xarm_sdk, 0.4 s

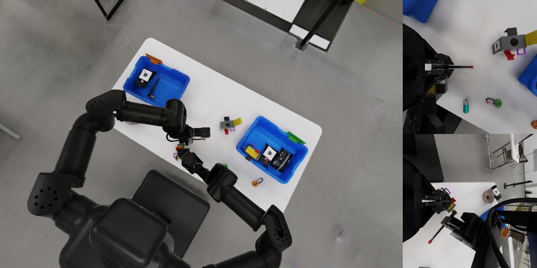R 315 63 92, 16 69 -70, 98 -22 0, 0. L 401 58 53, 8 -12 -99, -85 -53 0, 12. Camera 292 -82 1152, 15 9 -98, 52 -85 0
right.set_servo_cartesian([314.8, 62.8, 92.1, -179.9, -45.4, 77.1])
right.set_gripper_position(0)
left.set_servo_cartesian([401.3, 58.5, 52.5, -179.8, -8.0, -58.1])
left.set_gripper_position(102)

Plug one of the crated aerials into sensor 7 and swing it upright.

right.set_servo_cartesian([313.3, 59.0, 87.2, -179.6, -44.7, 76.8])
left.set_servo_cartesian([390.4, 52.2, 52.7, -180.3, -7.9, -58.2])
left.set_gripper_position(0)
